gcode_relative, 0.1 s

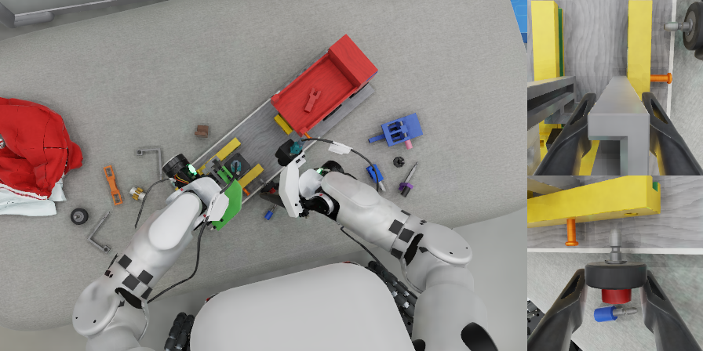R 264 -27 31, 24 61 -75, 40 -77 -50, 29. L 288 41 68, 24 -43 -87, -88 -48 -1, 27. Camera 204 9 1023, 9 -3 -100, -22 -97 1

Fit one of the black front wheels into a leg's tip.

T1 G91 G1 X0.0 Y0.0 Z0.0 A0.0 B0.0 C0.0 S0.0
T2 G91 G1 X-0.1 Y-0.8 Z-1.1 A0.0 B0.0 C0.0 S25.3
